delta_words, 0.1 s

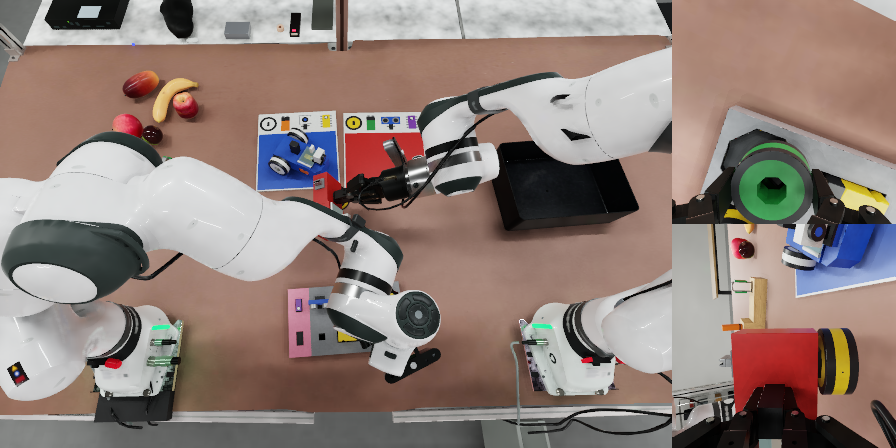R -1 771 367, -90 43 -2, 43 90 1, 19. L 101 880 49, -3 100 -2, -91 -3 -41, 65. Camera 936, -2 93 36, 100 2 0

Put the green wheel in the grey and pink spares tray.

R tipaway 0 close 19 L right 13 up 4 away 5 tipaway 1 tipright 1 close 40
